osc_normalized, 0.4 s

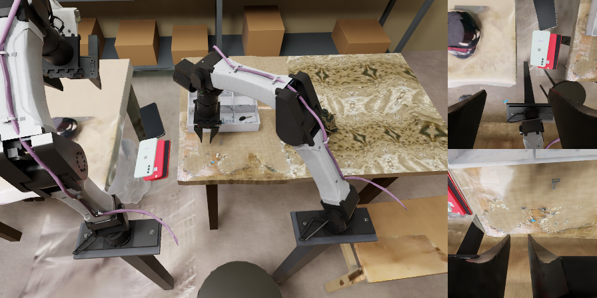R 266 55 77, 3 6 -100, -8 -100 -6, 23. L 278 349 304, 47 2 -88, 2 -100 -1, 87. Camera -240 40 777, 55 -4 -83, -6 -100 1

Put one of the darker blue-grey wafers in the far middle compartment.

[-0.004, -0.002, -0.082, -0.012, 0.012, -0.002, 0.47, 0.000, 0.000, 0.000, 0.000, 0.000, 0.000, -1.00]
